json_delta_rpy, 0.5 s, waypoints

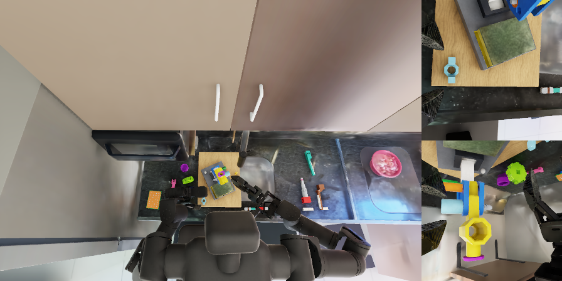R 353 -67 178, 62 76 -17, 15 10 98, 36. L 257 105 80, 2 -41 -91, -100 -5 1, 58. Camera 77 58 1347, 39 -1 -92, 0 -100 1

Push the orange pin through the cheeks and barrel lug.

{"right": {"position": {"x": 20.9, "y": 24.3, "z": -10.6}, "rotation": {"roll": 1.6, "pitch": -0.6, "yaw": -0.6}}, "left": {"position": {"x": -0.1, "y": -17.6, "z": -35.3}, "rotation": {"roll": 0.5, "pitch": -0.1, "yaw": -0.5}, "grip": 0.62}}
